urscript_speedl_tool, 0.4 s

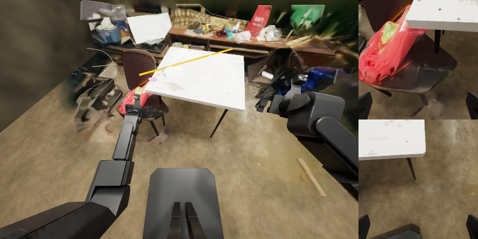R 387 347 257, 19 82 54, 94 -1 -33, 99. L -239 511 388, -8 54 84, 99 16 -1, 99. Base. Camera 594, 0 86 50, 100 0 0

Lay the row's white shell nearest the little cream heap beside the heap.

speedl(in_tool([0.000, 0.000, 0.000, 0.00, 0.00, 0.00]), a=5) # right
rq_move(2) # right
speedl(in_tool([0.000, 0.000, 0.000, 0.00, 0.00, 0.00]), a=5) # left
rq_move(3) # left
set_base([0.048, -0.011, 0.040])
